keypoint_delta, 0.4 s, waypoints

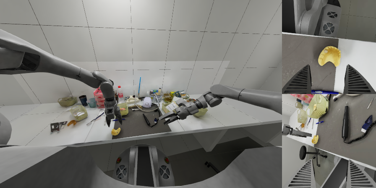R 168 451 428, -81 59 0, 57 78 25, 80. L -205 514 451, 0 100 2, -97 0 -24, 85. Base. Camera 591, 0 47 89, 100 -1 0

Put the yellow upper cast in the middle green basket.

R500500500498497499503504502 L500508498497501497506500497 B500500500
